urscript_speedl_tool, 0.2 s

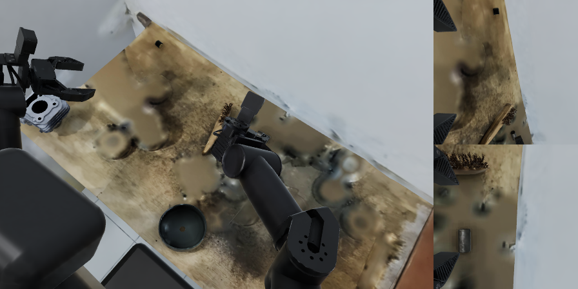R 102 870 486, 29 77 56, 85 6 -52, 89. L -359 740 577, 73 58 37, 48 -3 -88, 103. Camera 952, 0 90 45, 100 0 0

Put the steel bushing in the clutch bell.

speedl(in_tool([0.014, 0.114, 0.115, 0.16, -0.24, 0.24]), a=5) # right
rq_move(33) # right
speedl(in_tool([0.000, 0.000, 0.000, 0.00, 0.00, 0.00]), a=5) # left
rq_move(0) # left
